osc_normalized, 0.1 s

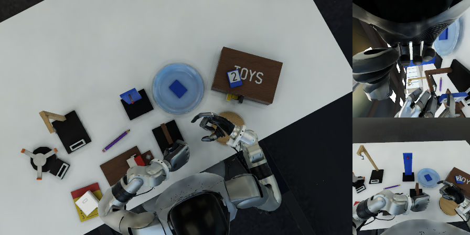R 189 -103 171, -4 92 39, -98 -10 15, 52, tips -10 -59 139, -11 -126 136, 5 -76 88, 19 -80 86, 30 -85 75. L 169 -13 82, 51 2 -86, -21 -97 -14, 40, tips -4 70 136, -5 124 135, 7 79 84, 22 81 85, 36 82 77. Camera 183 -22 1339, 6 -3 -100, -40 -92 0

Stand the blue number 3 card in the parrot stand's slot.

[0.000, 0.000, 0.000, 0.000, 0.000, 0.000, -0.33, 0.000, 0.000, 0.000, 0.000, 0.000, 0.000, 0.000, 0.000, 0.000, 0.000, 0.000, 0.000, 0.000, 0.000, 0.000, -0.001, 0.000, 0.002, 0.000, 0.000, 0.000, 1.00, 0.000, 0.000, 0.000, 0.000, 0.000, 0.000, 0.000, 0.000, 0.000, 0.000, 0.000, 0.000, 0.000, 0.000, 0.000]
